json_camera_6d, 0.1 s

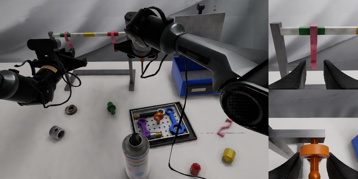R 26 -122 609, 5 7 100, 100 2 -5, 36. L -225 -126 602, 4 -62 79, 100 -1 -6, 25. Camera 480, -5 -73 -68
{"right": {"position": [0.026, -0.122, 0.609], "rotation": [0.027, -0.997, 0.072, 0.998, 0.023, -0.053], "gripper": 0.036}, "left": {"position": [-0.225, -0.126, 0.602], "rotation": [-0.043, -0.786, -0.616, 0.998, -0.006, -0.062], "gripper": 0.025}}

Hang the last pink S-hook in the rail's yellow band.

{"right": {"position": [0.025, -0.122, 0.607], "rotation": [0.026, -0.997, 0.071, 0.998, 0.023, -0.051], "gripper": 0.036}, "left": {"position": [-0.225, -0.126, 0.602], "rotation": [-0.042, -0.787, -0.616, 0.998, -0.006, -0.062], "gripper": 0.025}}
